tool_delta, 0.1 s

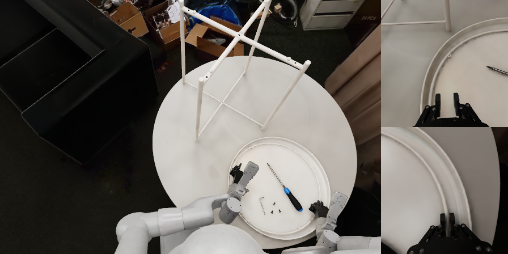R 558 1093 104, 37 71 60, 90 -12 -42, 7. L 231 1059 254, 35 56 75, 88 7 -47, 22. Camera 1113, 0 92 39, 100 0 0

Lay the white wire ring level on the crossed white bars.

R515510483501499501493 L500498499500500500501
